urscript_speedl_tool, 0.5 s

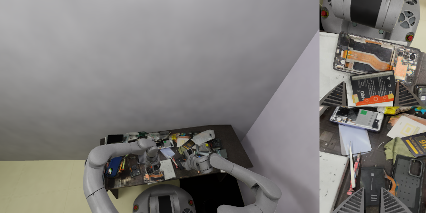R 180 1204 533, -20 88 42, 90 0 43, 23. L -54 1234 496, 0 100 0, -94 0 -35, 80. Camera 1289, 0 74 68, 100 0 0

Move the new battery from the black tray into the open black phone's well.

speedl(in_tool([0.000, 0.000, 0.000, 0.00, 0.00, 0.00]), a=5) # right
rq_move(208) # right
speedl(in_tool([-0.029, 0.006, 0.002, -0.04, 0.12, -0.17]), a=5) # left
rq_move(68) # left
